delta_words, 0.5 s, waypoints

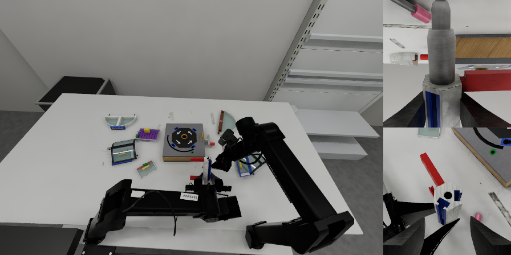R 114 557 287, -61 80 2, 51 37 77, 48. L 85 629 268, 3 46 89, -100 2 2, 32. Camera 739, 3 77 64, 100 -3 0

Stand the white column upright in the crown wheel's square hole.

R left 1 tipaway 0 L left 1 down 1 away 2 tipaway 1 tipleft 1 close 32
